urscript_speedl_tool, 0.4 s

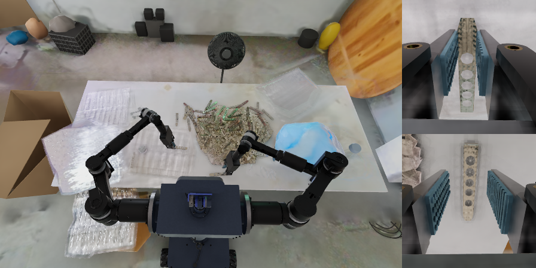R 172 1307 441, -17 98 -2, 11 0 -99, 33. L -176 1337 622, 18 98 -2, 12 0 99, 15. Camera 1381, 1 88 47, 100 -1 0

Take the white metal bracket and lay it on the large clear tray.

speedl(in_tool([0.000, 0.000, 0.000, 0.00, 0.00, 0.00]), a=5) # right
rq_move(150) # right
speedl(in_tool([0.003, -0.005, 0.050, 0.00, 0.00, 0.00]), a=5) # left
rq_move(223) # left
